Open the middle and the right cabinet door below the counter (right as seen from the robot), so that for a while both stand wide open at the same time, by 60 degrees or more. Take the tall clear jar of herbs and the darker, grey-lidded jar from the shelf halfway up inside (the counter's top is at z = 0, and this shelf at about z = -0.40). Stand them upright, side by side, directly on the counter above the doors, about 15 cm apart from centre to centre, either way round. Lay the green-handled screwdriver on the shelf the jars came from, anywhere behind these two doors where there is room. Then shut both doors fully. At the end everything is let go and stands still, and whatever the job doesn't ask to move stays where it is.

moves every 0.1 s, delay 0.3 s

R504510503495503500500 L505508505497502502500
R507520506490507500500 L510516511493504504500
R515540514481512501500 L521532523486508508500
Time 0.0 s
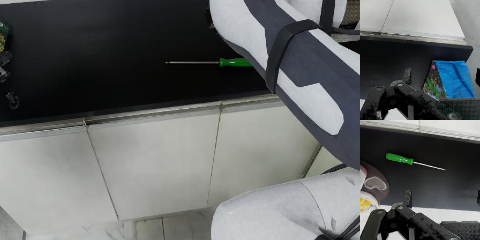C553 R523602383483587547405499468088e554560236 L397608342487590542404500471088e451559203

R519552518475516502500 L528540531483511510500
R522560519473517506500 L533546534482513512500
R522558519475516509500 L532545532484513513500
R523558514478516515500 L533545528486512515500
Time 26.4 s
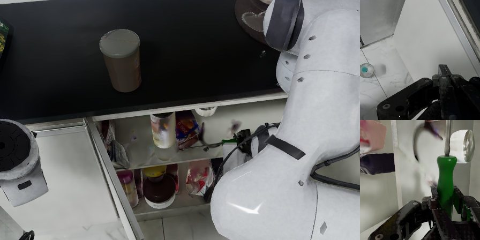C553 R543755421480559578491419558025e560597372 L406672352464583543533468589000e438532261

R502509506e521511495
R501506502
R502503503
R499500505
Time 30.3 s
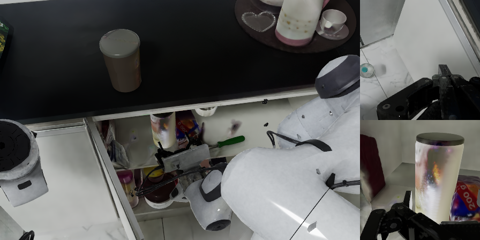C553 R487737415465516592593497536088e586632359 L406672352464583543533468589000e438532261

R500497502
R502498501
R502497501
R501498501
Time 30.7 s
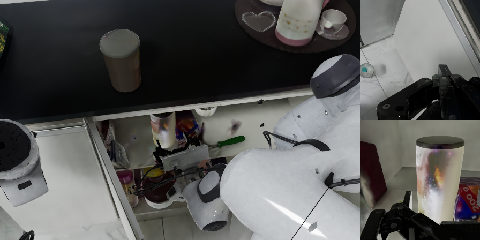C553 R486737416465515593594500535088e584633360 L406672352464583543533468589000e438532261

R500498501
hold
hold
hold
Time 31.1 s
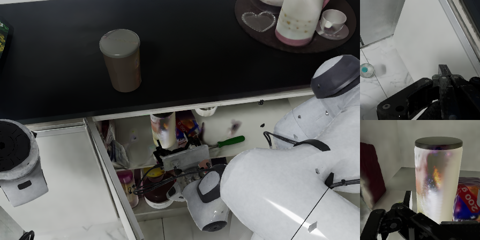C553 R487736416466514593594500535088e584633360 L406672352464583543533468589000e438532261

hold
R498501505
R496501510
R492504522e478492516
R488506528e469491522
R485505531
R486505529
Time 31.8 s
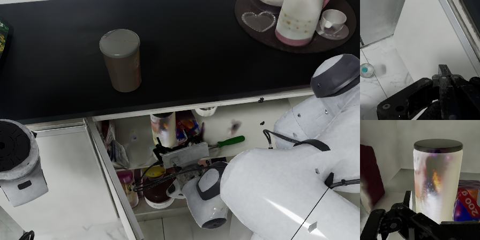C553 R486736419466514593594500534088e583632361 L406672352464583543533468589000e438532261

R494508526e479497511
R494507525e477496511
R490504520
R491503514
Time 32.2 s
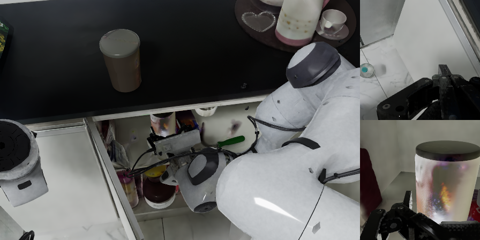C553 R481738431466514593594500535088e573630368 L406672352464583543533468589000e438532261

R501504505
R503502500e498499501
Re496498502
hold
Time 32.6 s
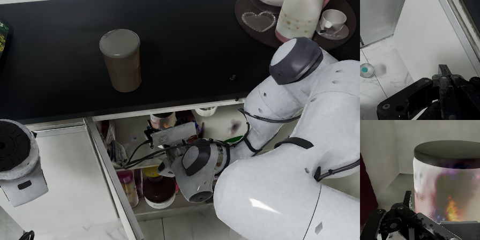C553 R478739438465514593594500535088e566628371 L406672352464583543533468589000e438532261

hold
hold
hold
hold
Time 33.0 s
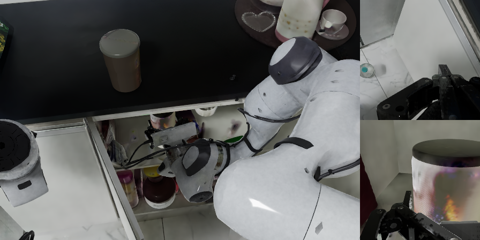C553 R478739438465514593594500535088e566628371 L406672352464583543533468589000e438532261

hold
R500500500500500500460
R500500500500500500460
R500500500500500500460
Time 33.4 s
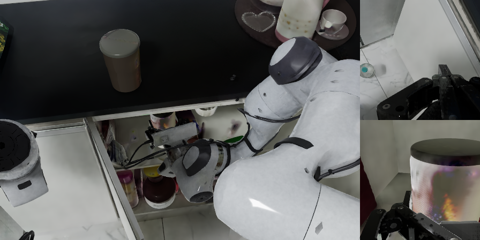C553 R479739438466514593594500535088e566628371 L406672352464583543533468589000e438532261

R500500500500500500460
R500500500500500500460
R500500500500500500460
R497495498
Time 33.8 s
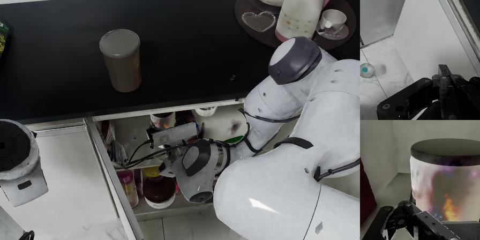C553 R479739438466514593594500535075e565628371 L406672352464583543533468589000e438532261

R494490497
R487479493
R483472490
R486474467500491500490e505473501
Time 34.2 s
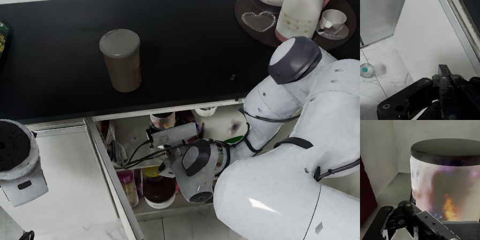C553 R478739437466514593594500535075e565627371 L406672352464583543533468589000e438532261

R492479446500483500490e508466500
R502480435500478500490
R504477437501479501490
R503475437501479501490
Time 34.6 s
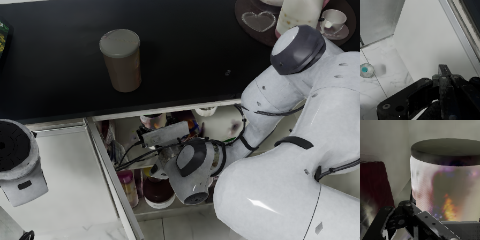C553 R471730427458515589590500543075e566620372 L406672352464583543533468589000e438532261

R506474437501480501490
R506462445500481500490
R507452453500482500490
R508441466500484500490
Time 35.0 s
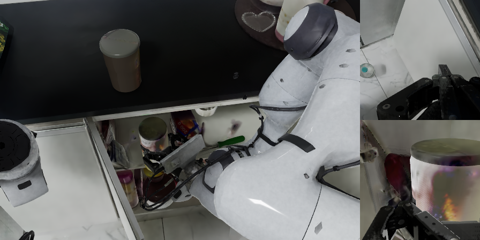C553 R473722401432514572573500568075e570604369 L406672352464583543533468589000e438532261

R508437472500486501490
R510434480500486501490e482418456
R512434484500485500490e471416445
R515433491500483500490
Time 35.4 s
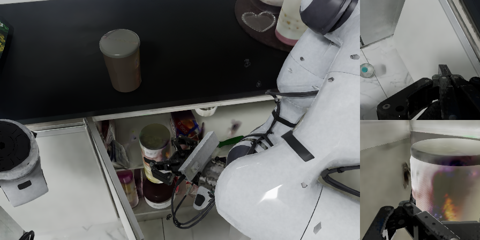C553 R476702383417514554554500584075e569580361 L406672352464583543533468589000e438532261

R517433493500482500490
R522435496500481501490
R523435497500480501490
R521437505500482500490
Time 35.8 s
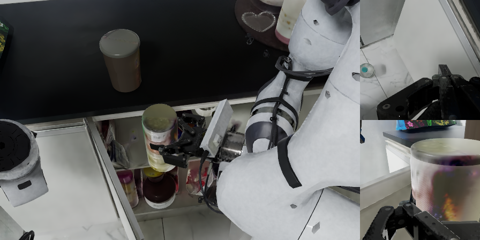C553 R481675377407514534534500594075e558549339 L406672352464583543533468589000e438532261

R521439514499484500490
R515447531499491500490
R512456545500497501490
R507471558500504501490
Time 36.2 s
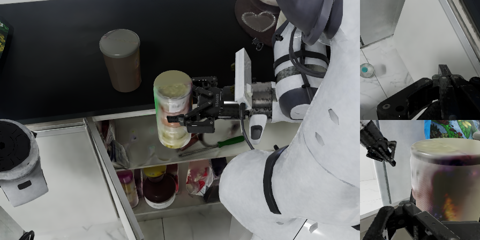C553 R489648378401514508508500600075e544535316 L406672352464583543533468589000e438532261

R504479562500508501490
R501497564500510500490
R499508560500509500490
R498520541500505500490
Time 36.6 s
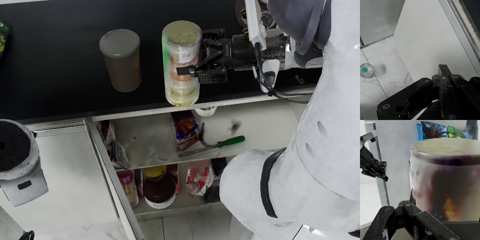C553 R493631398401514507507500600075e542535314 L406672352464583543533468589000e438532261

R499524523
R501520506
R501513503
R501507502
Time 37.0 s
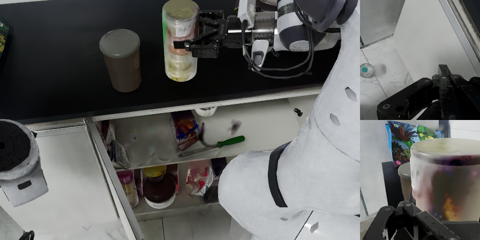C553 R492635418402514517517501598075e549538324 L406672352464583543533468589000e438532261

R501505502
R502503502
R502502501
R501502501501500500514
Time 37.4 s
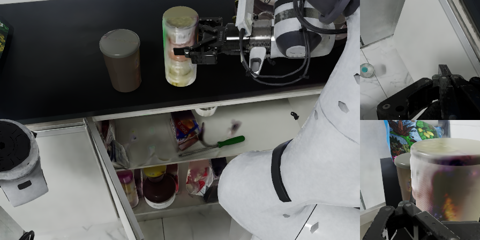C553 R492640418402514517517501598075e552541328 L406672352464583543533468589000e438532261

R501502501501500500513
R501501501500500500513
R502501501500500500506
hold
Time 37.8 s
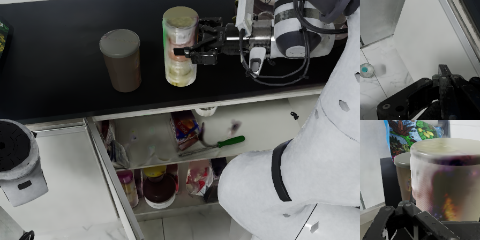C553 R492640419402514517517501598078e552541329 L406672352464583543533468589000e438532261

hold
hold
hold
hold
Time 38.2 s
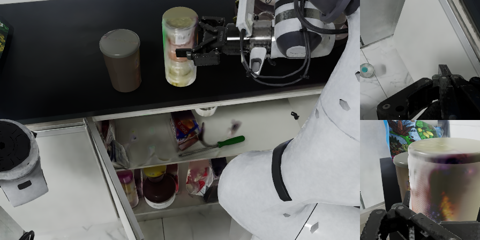C553 R493641419402514517517501598088e553541329 L406672352464583543533468589000e438532261

R507499498 L508501503501500499500
R514497497 L517502506
R530492494 L534503511502501500500
R541489492 L545503514502501500500
R548493484502501495493 L552504510503501500500
R547499478504502490493 L550504506502500499500
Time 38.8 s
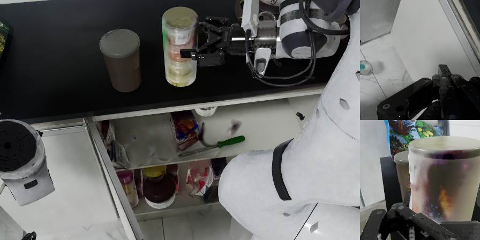C553 R497640418402514517517500598088e553541328 L411672354466583544533466588000e438532261

R545508467506503482481 L547502496503500499500
R547513461508504477486 L547499489503501499500
R549517458508504475475 L534497486503501500500
R548517459508504475485 L523496488
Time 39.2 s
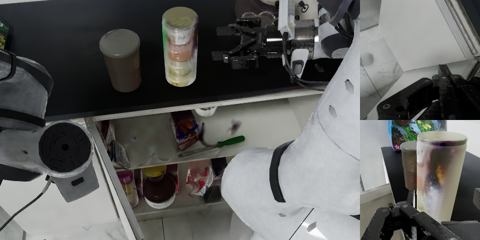C553 R517639412405523520519494598079e552538320 L432674358468582548534463586000e441533261

R550519461506503475472 L508498494
R550519461505503474480 L502499498
R550519462503502474475 L498499500
R550519463502502474485
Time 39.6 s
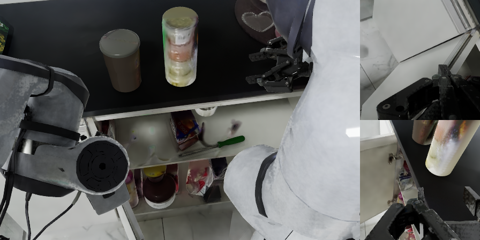C553 R538646396420553529519475595053e538533303 L445673353469581551534460585000e444533255

R551518463500500476472e478504478
R553518463499500476481e483504483
R553516464496499477480
R552516464495498477490
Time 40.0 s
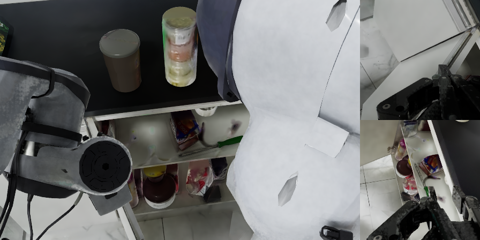C553 R560654381446577534509466593025e525534292 L445673353469581551534460585000e445533254

R553514463492497479491
R554515463491497480500
R554514462490496480500
R554513462491496479500
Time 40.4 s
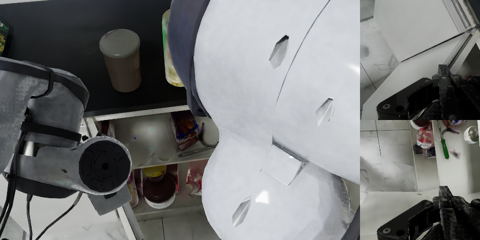C553 R583661366475593528496470595000e519535289 L445673353469581550534460585000e445533254

R548511466494497481500
R543508471496499483500
R528512469498500490500
R516517464498500495500
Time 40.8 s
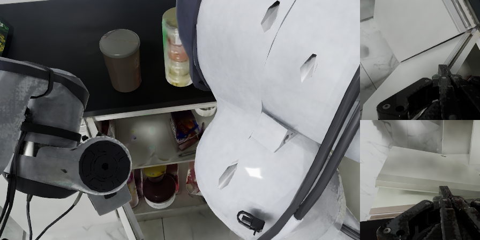C553 R606666351502599515484485598000e520534294 L445673353469581550534460585000e445533254

R505515470
R501510480499501500500
R498504492
R500501497
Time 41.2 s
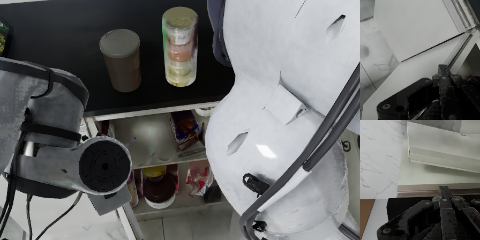C553 R616671337515598512482491598000e524534297 L445673353469581550534460585000e445533254

hold
hold
hold
hold
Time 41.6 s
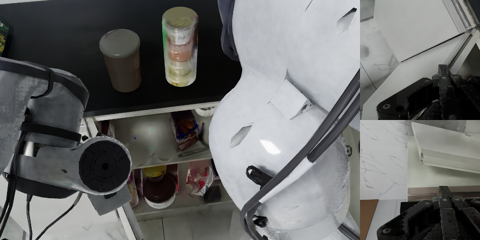C553 R616673334515598511482491598000e527533297 L445673353469581550534460585000e445533255

R501507500501500500500 L501507498
R502514500 L502514496
R505524500502499500500 L504525493499499500500
R507529500 L506529493
R506527501502500501500 L507528494499499500500
R504524501501500502500 L507524496
R496511502504498507500 L508513501
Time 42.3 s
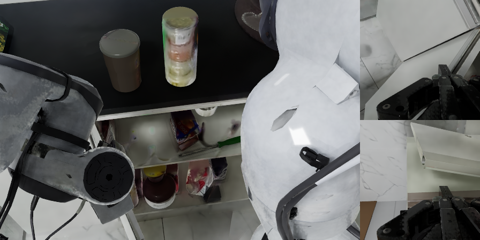C553 R617679334514598513482490598000e536533299 L445679350468581549534461586000e444533262

R489503501506498511500 L509506503501500498500
R488497503508498511500 L511500504502500498500
R489498505507498508500 L511501501502499498500
R485501509507498507500 L513503500503499498500
